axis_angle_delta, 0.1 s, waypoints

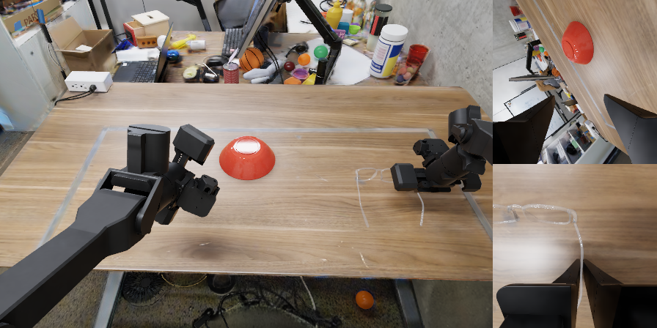R 497 -379 44, 29 4 -96, 2 -100 -3, 2. L 434 156 190, 83 -18 -53, -39 49 -78, 61. Camera 21 38 641, 68 1 -73, 1 -100 0

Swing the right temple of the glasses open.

right position: 0.0 0.0 -0.1; rotation: -0.04 0.36 0.93 0.7; gripper: 0.0
left position: 0.0 -0.1 0.0; rotation: 0.62 0.35 0.70 0.3; gripper: 6.2
